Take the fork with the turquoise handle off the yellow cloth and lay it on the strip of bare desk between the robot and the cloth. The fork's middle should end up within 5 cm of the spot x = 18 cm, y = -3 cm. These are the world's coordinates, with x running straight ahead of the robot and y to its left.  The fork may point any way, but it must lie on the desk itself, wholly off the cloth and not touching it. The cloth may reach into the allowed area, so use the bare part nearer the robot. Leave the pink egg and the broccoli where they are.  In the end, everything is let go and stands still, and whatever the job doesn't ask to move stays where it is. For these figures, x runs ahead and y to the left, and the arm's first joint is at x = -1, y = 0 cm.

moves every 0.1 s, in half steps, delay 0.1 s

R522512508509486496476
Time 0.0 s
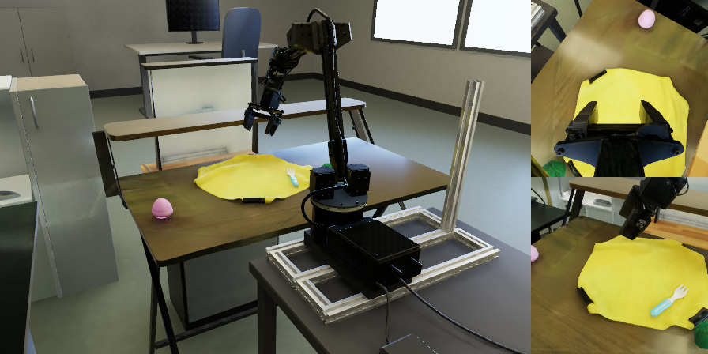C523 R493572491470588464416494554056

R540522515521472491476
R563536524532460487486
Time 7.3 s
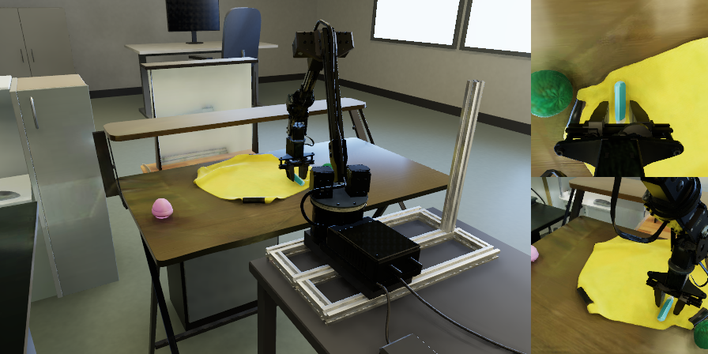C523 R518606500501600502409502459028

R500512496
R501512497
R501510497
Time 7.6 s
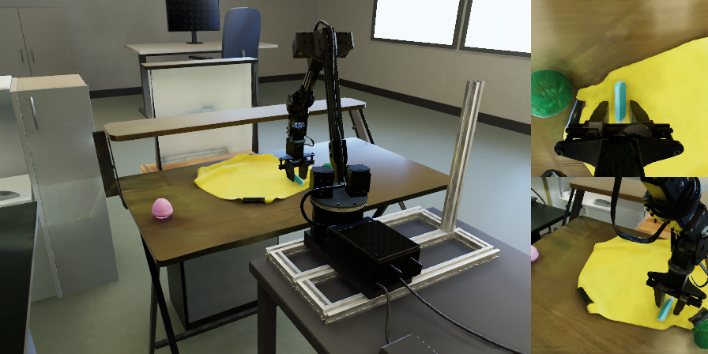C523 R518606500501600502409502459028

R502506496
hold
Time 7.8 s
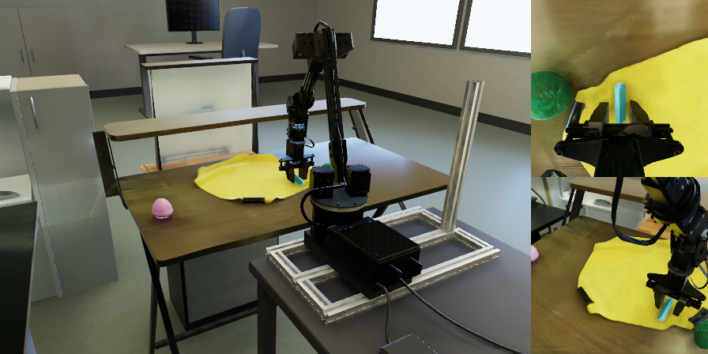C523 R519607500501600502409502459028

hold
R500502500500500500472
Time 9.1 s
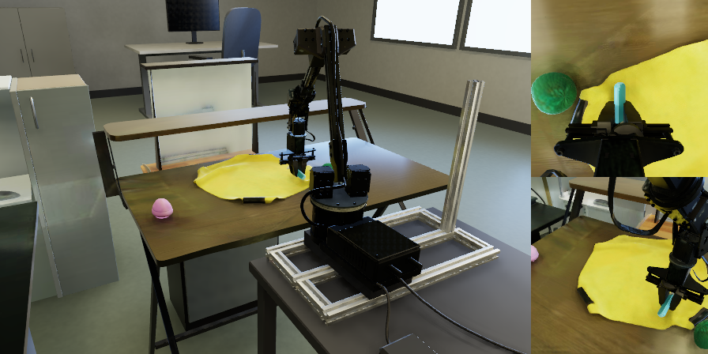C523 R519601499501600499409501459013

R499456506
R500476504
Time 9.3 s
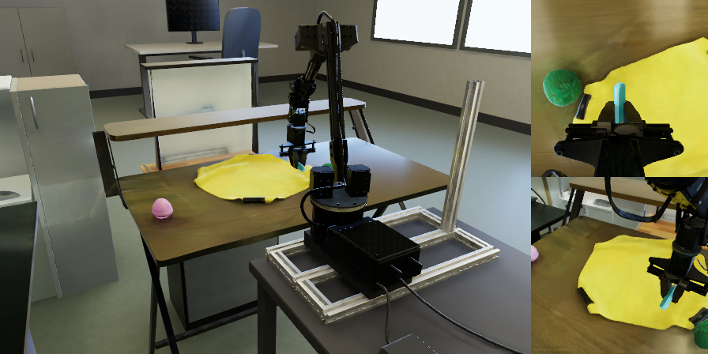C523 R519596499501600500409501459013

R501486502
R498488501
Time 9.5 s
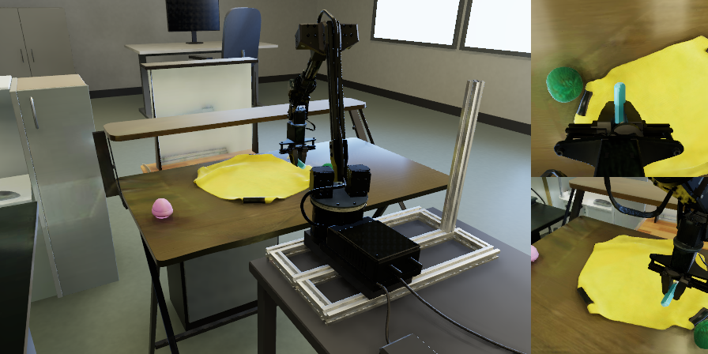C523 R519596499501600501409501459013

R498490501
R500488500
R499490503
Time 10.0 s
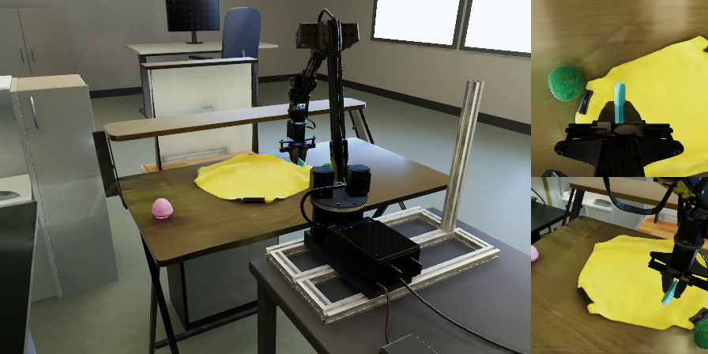C523 R519594499501600501409501459013

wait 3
R498480482500512500490
R496462464500522500490
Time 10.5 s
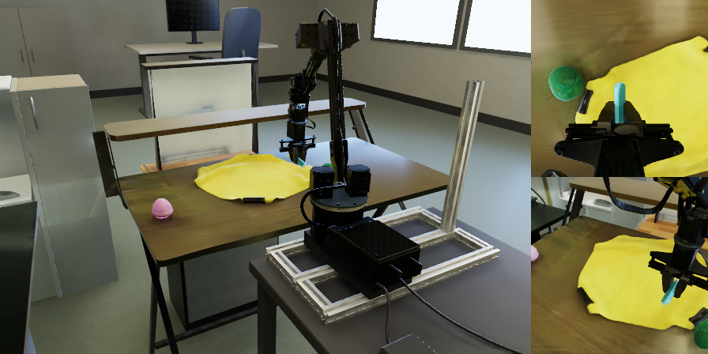C523 R519594499501600501408501460013

R492444436500534500490
R490446411498542501490
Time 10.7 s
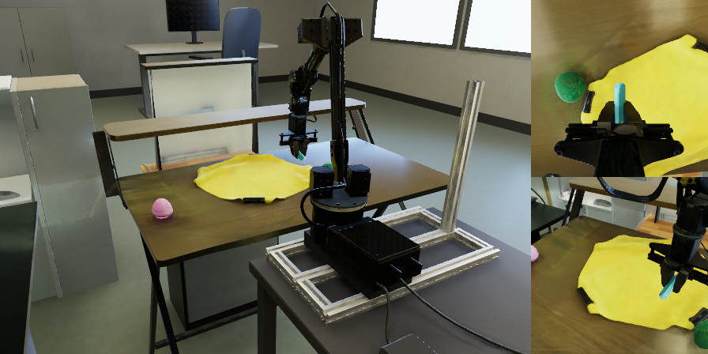C523 R519588496501600502404501471013

R485458395500542500490
R483470392500542500490
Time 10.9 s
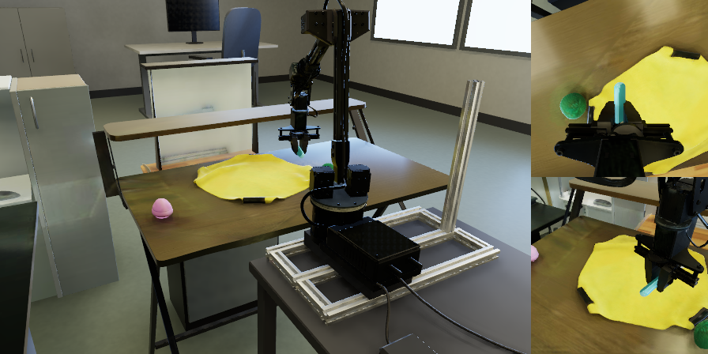C523 R518583487501600502401501487013

R484498389500542500490
R485516391500542500490
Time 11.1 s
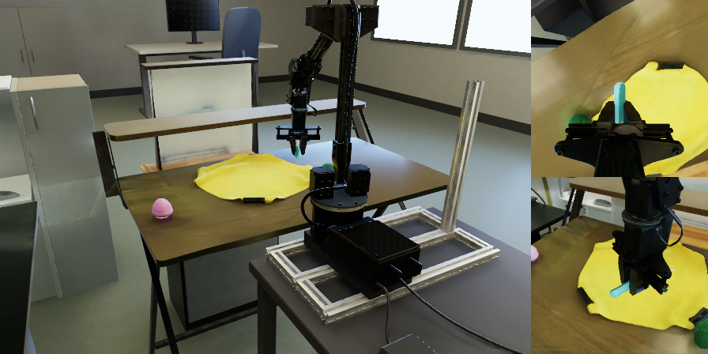C523 R517581476501600501400501504013

R487546402500542500490
R488566415502540499490
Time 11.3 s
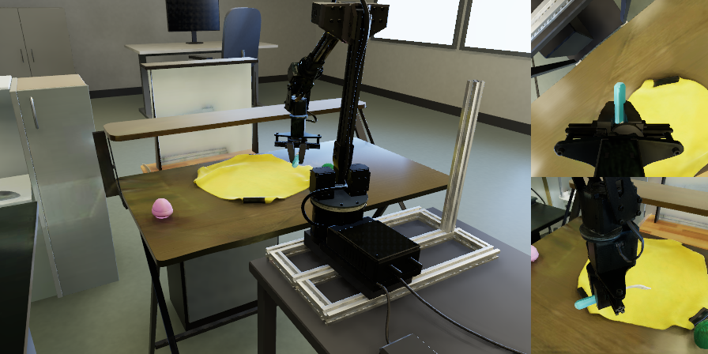C523 R515583466501600500402501521013

R492578436497534499490
R495580456497528499490
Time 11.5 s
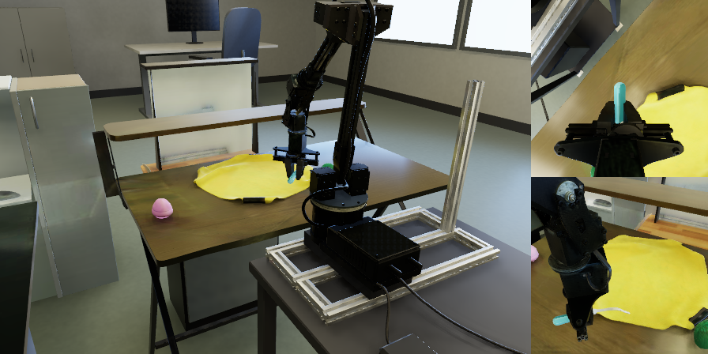C523 R514590459501600501406500535013

R500574474497516499490
R504570476493502497490
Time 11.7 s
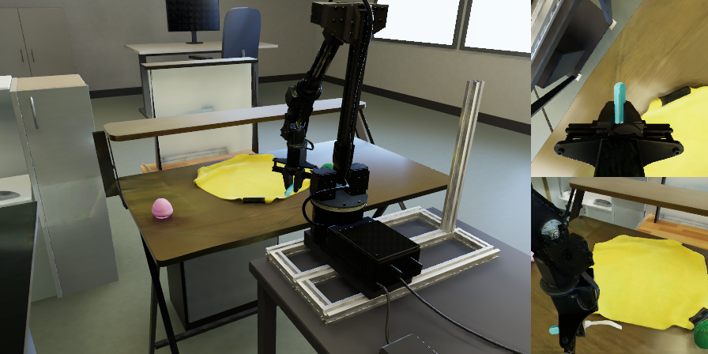C523 R513596457500600504410498543013

R501554487493500497490
R501542487493500497490
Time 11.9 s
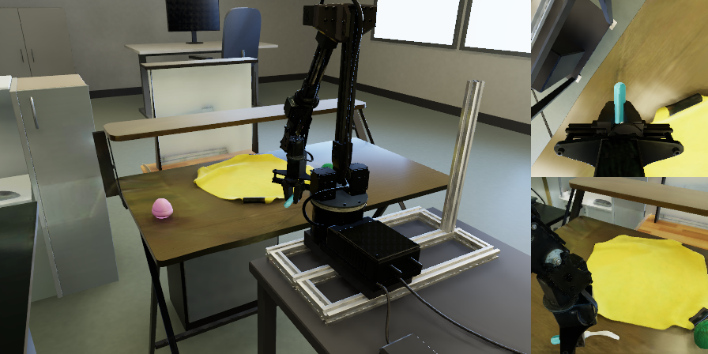C523 R513602456500600503410499543013

R500528493
R501520494
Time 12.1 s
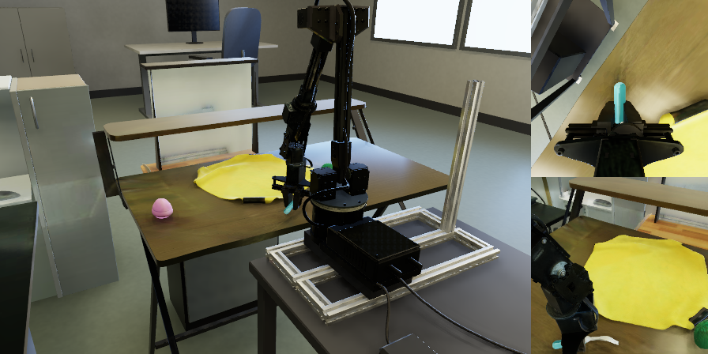C523 R513605456501600503410500543013

R503514493
R501510494
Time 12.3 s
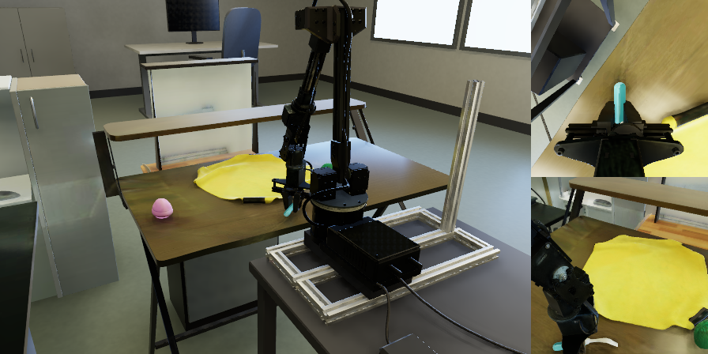C523 R513606456501600502410500543013

R501508494
R501506494
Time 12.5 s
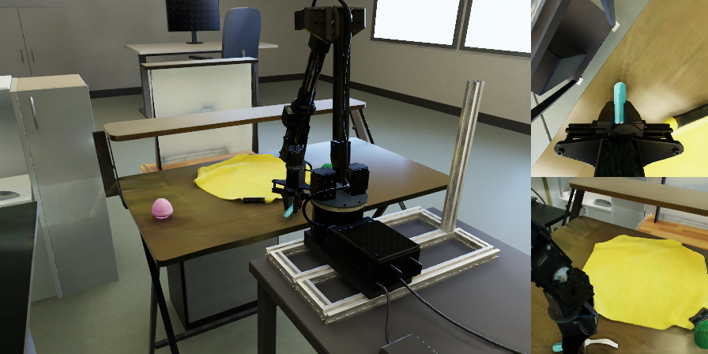C523 R513606456501600502410500543013

R500506496
R501506494
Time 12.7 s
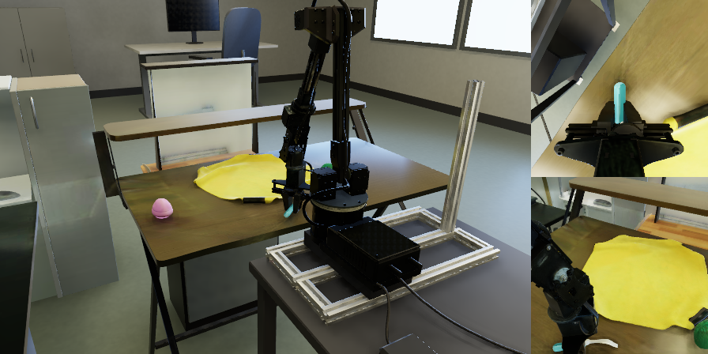C523 R513606456501600502410500543013

R501504494
R500504496
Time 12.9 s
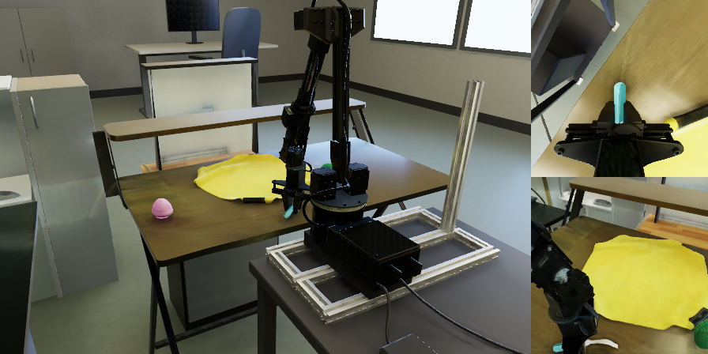C523 R513607456501600502410500543013

hold
hold
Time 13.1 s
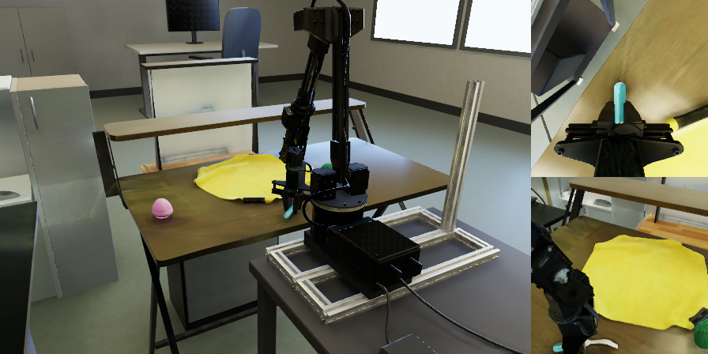C523 R513607455501600502410500543013

hold
hold
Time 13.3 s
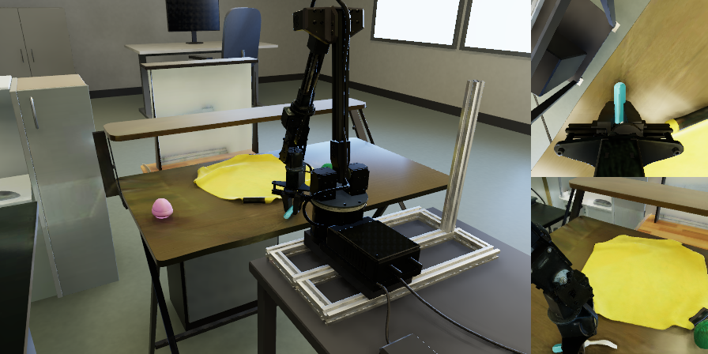C523 R513607455501600501410501543013

hold
R500500500498500501515
R500500500498500501515
R502498499500500500513
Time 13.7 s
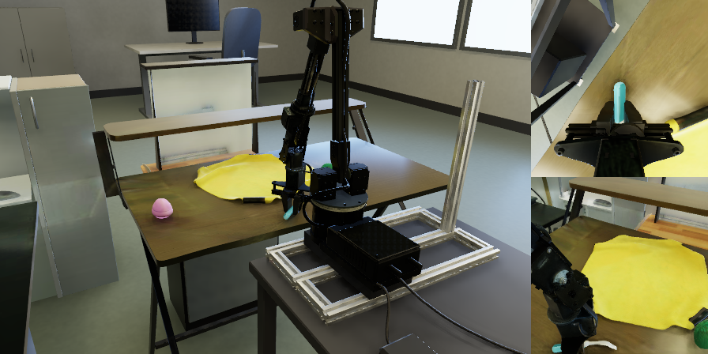C523 R513607455501600501410500544014

hold
R501488502
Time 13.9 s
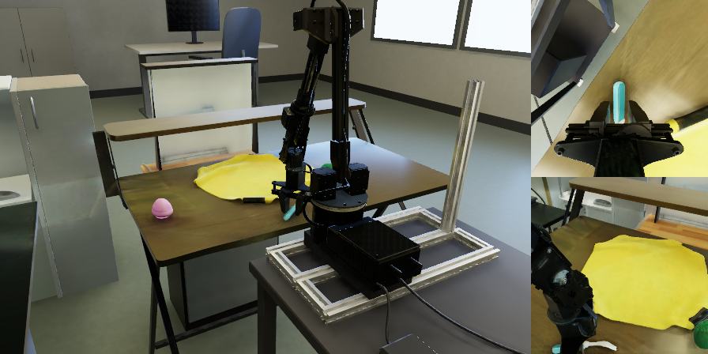C523 R513607455501600501410500544026

R501476502
R501450502
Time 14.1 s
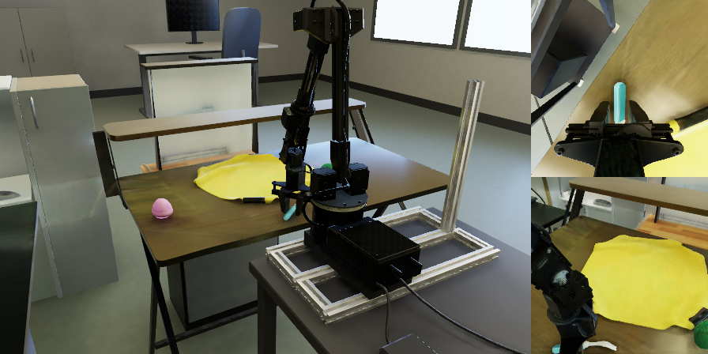C523 R513607455501600500410501544027

R499426506
R497416509506500501500
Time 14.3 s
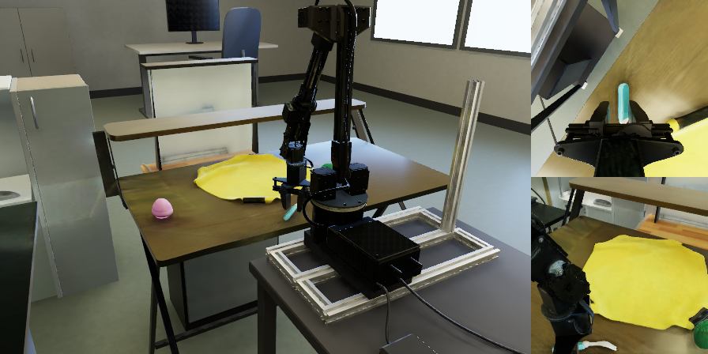C523 R514602453502600497410503544027

R496416512507500503500
R495432515508498502500
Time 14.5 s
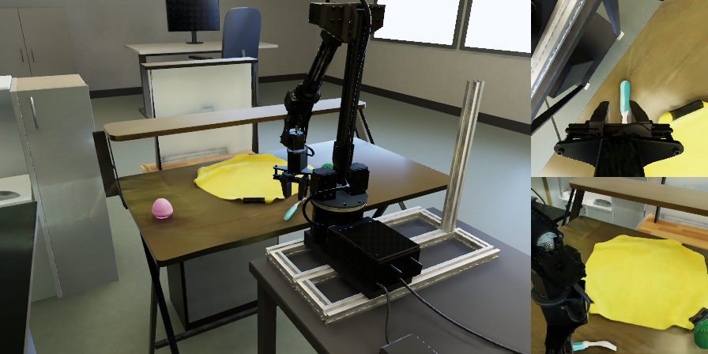C523 R514595452502600496410504544027

R499450513508498502500
R499470510506500501500
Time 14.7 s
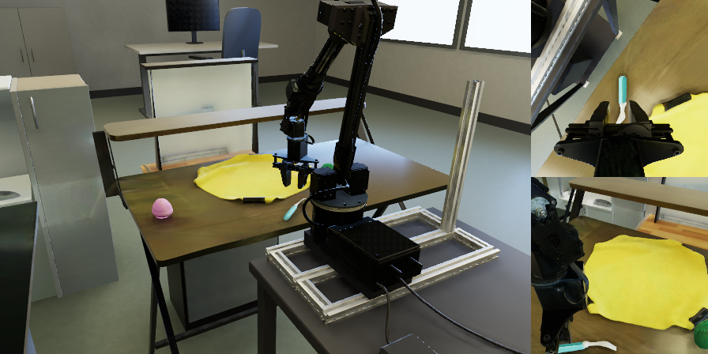C523 R514589453501600497410503544027

R499484510
R498490508
